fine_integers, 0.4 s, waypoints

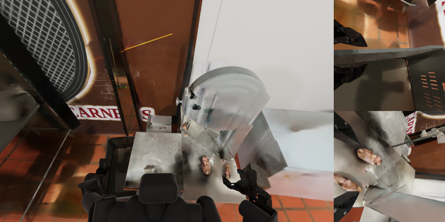R 265 -428 670, 74 34 -58, 39 -92 -3, 108. L 428 584 171, 56 22 -80, 7 -97 -21, 46. Camera -72 -46 1602, 67 3 -74, 4 -100 0
26459,-42770,67013,-25711,-5042,-13115,10800,42837,58376,17108,-27848,-124,-8626,4585

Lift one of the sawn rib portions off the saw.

26459,-42770,67013,-25711,-5042,-13115,10800,40132,57476,25864,-28073,223,-8572,4704
